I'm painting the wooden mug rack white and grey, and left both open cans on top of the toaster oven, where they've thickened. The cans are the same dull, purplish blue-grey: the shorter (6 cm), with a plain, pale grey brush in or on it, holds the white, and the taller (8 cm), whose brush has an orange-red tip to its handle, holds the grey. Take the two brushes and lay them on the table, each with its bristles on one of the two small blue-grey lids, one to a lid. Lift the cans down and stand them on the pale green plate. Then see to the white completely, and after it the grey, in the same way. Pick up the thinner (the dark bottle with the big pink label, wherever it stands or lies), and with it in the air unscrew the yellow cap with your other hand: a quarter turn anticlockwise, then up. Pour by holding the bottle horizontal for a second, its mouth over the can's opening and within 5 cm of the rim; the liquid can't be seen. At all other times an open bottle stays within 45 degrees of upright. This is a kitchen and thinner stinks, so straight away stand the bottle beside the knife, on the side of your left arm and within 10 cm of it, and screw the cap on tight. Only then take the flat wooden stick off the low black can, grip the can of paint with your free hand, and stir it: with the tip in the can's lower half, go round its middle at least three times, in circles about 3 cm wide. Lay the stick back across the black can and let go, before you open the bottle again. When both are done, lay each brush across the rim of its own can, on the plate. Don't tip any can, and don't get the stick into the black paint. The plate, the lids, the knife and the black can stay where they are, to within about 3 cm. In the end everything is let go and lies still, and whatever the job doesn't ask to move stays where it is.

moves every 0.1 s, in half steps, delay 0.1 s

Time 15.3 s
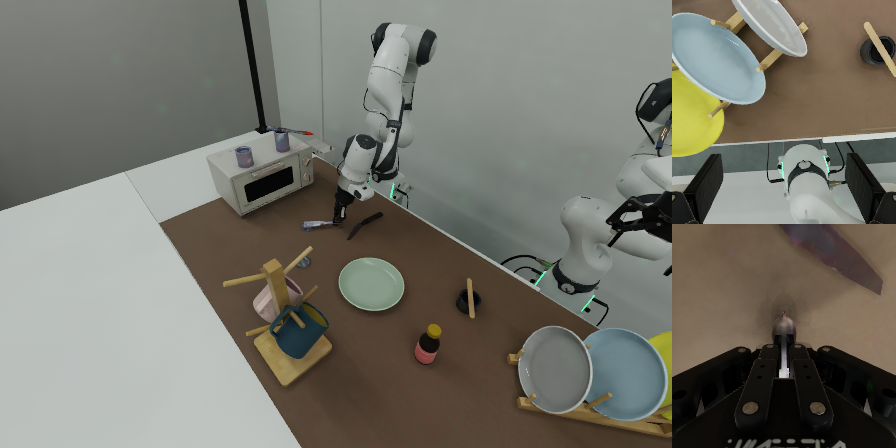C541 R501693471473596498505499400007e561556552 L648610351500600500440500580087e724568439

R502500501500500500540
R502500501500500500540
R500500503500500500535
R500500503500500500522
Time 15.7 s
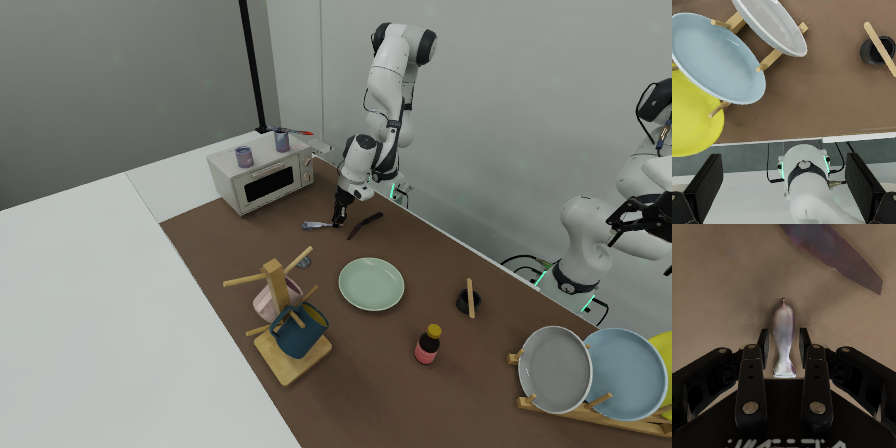C541 R501693471473596498505499400039e561556552 L648610351500600500440500580087e724568439

R502500501500500500510
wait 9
R506480502
R513460502
R511420508502502501500
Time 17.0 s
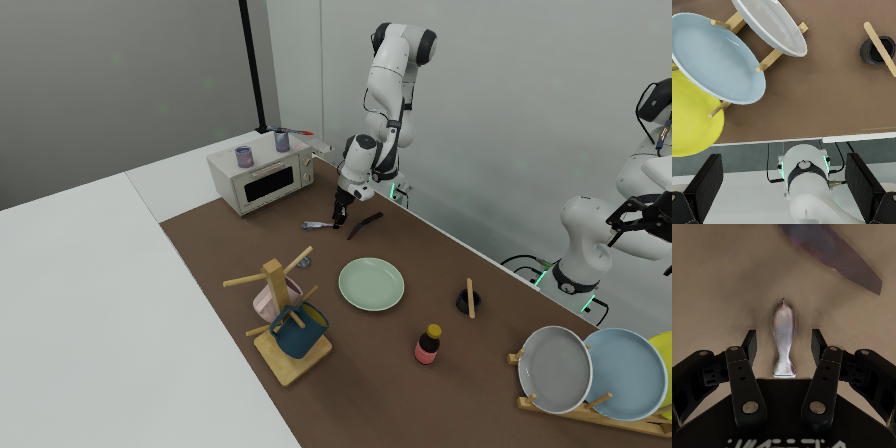C541 R502693471473596498505499400055e562556553 L648610351500600500440500580087e724568439

R507382515
R490340527502502504500
R478316541501502506500
R471306551501502506500
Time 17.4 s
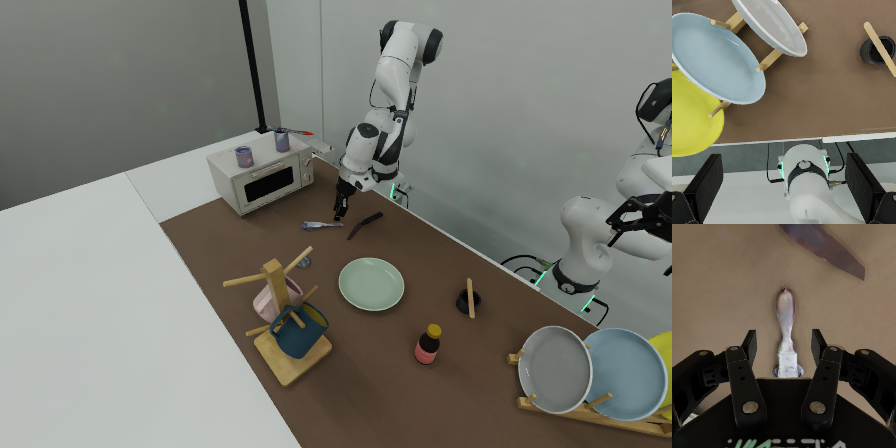C541 R502679472473596501502501400055e569556560 L648610351500600500440500580087e724568439

R469306557499502504500
R469314559498504503500
R469320559499504502500
R467328563499504502500
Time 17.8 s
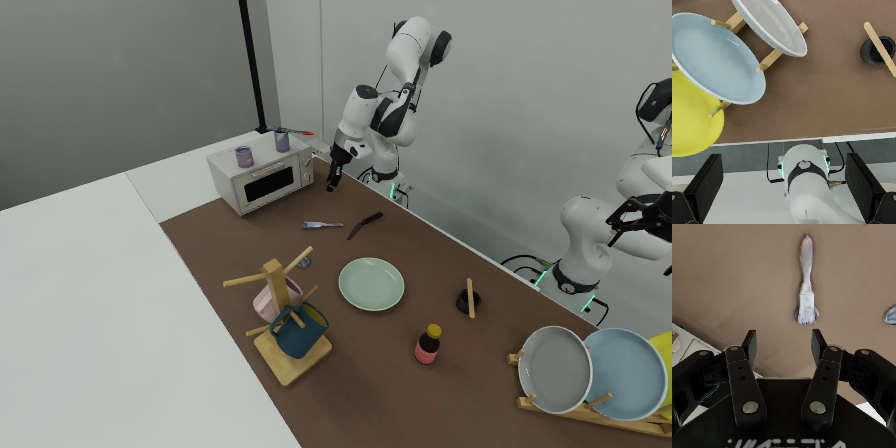C541 R495652480468595503497503400055e581559574 L648610351500600500440500580087e724568439

R463332565500504500500
R455338573502506501500
R445340583504506505500
R429356602507510507500
